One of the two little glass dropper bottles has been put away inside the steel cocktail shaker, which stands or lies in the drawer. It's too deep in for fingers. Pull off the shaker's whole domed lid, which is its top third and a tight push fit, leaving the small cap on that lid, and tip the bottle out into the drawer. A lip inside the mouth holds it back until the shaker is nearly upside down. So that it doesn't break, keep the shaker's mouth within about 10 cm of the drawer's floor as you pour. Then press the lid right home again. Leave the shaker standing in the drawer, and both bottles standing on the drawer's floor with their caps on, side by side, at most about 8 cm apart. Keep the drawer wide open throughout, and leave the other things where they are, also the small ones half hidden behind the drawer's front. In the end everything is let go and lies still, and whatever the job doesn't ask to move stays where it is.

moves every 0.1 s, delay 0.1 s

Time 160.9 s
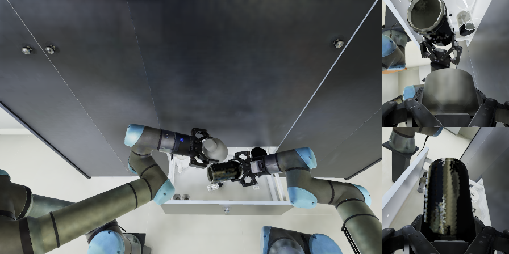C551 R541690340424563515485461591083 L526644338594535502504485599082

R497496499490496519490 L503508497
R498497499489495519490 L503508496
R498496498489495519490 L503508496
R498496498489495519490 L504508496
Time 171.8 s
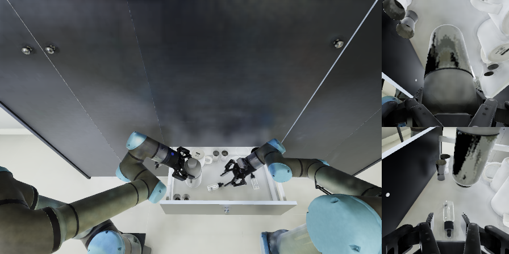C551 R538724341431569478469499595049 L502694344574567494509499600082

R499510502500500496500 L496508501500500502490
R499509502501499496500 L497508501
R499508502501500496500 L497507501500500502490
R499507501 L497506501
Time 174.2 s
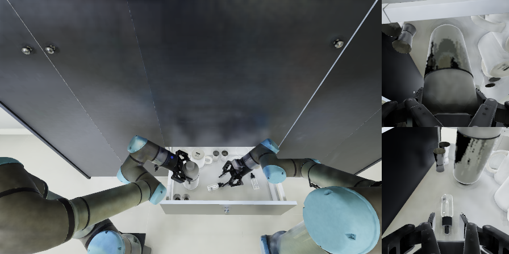C551 R537729342436574478468500595045 L500703344573569494509499600082

hold
hold
L500500500499500501514
L500500500499500501505
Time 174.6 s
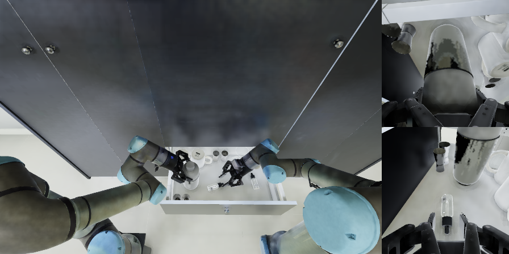C551 R537729342436574478468500595045 L500704344573569494509500600082

L500500500500500500505
hold
hold
hold
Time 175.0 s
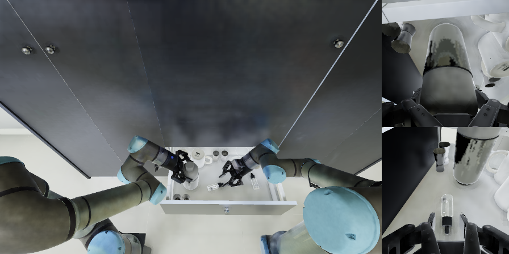C551 R537729342436574478468500595045 L500704344573568494509499600087

hold
hold
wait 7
L491490501
L483479502
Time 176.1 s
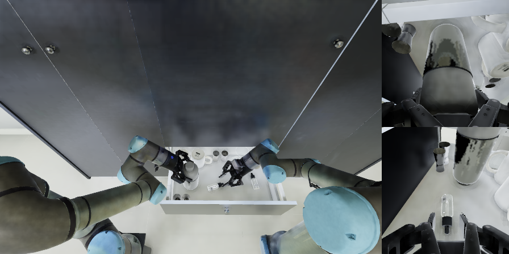C551 R537729342436574478468500595045 L500704344572569493509500600087

L470463504
L464457504
L467460504
L475470503
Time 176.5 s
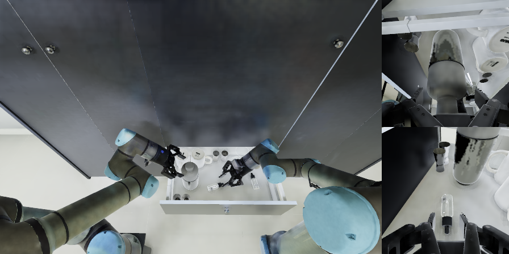C551 R537729342436574478468500595045 L489691345572569493509500600087

L488485502
L495494500
hold
hold
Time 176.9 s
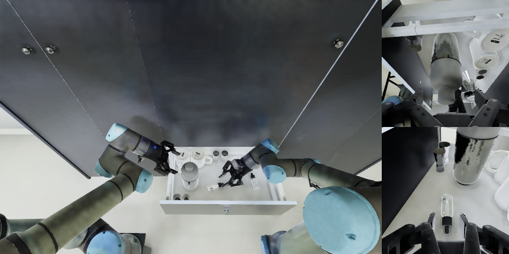C551 R537729342436574478468500595045 L485686346572569494509500600087

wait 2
R496505499
R492509498
R489512497500501499500
R489511496
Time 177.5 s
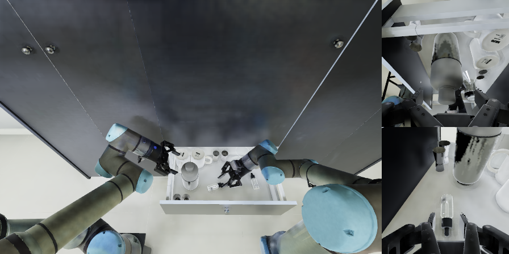C551 R535731341437574479468500595045 L485686346572569494509500600087

R489512496
R489512496
R489512497
R489511496
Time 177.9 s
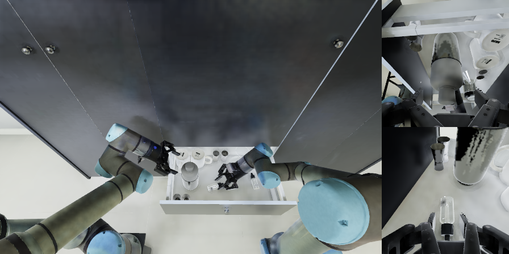C551 R531735340437575479469500595045 L485686346572569494509500600087

R490511497
R491510497
R494508498
R496505498
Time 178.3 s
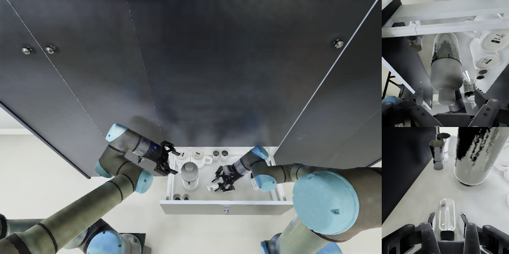C551 R528739339437575479469500595045 L485686346572569494509500600087

R499503499500501500460
R499501500500501500460
R500501500500501500460
R500500500500500500470
